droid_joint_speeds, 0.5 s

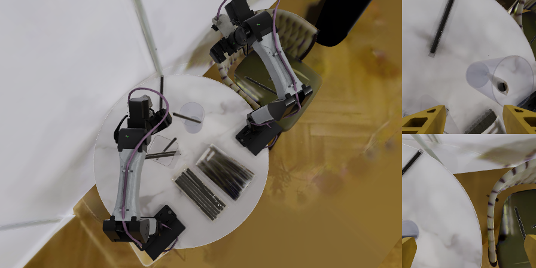R joints -14 78 97 -83 -6 -11, 276 -358 309, 44 1 -90, -2 -100 -2, 94. L joints -46 94 93 -58 11 -30, 259 -2 249, 22 -49 -84, -37 -84 40, 49. Camera -45 82 1112, 18 -17 -97, -70 -71 0

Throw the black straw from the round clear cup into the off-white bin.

[0.00, 0.00, 0.00, 0.00, 0.00, 0.00, 0.00, -0.05, 0.07, 0.04, 0.05, 0.03, -0.03, 0.49]
